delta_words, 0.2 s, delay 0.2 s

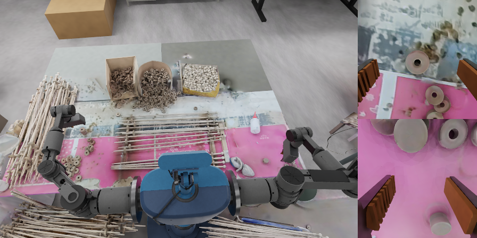R 620 1162 487, 1 100 -1, -27 -1 -96, 42. L -660 1108 688, -8 95 31, 96 -1 27, 68. Camera 1212, -1 84 55, 100 1 0

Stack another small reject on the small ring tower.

R right 43 up 6 near 3 tipaway 1 cw 8 open 1 L right 0 close 1
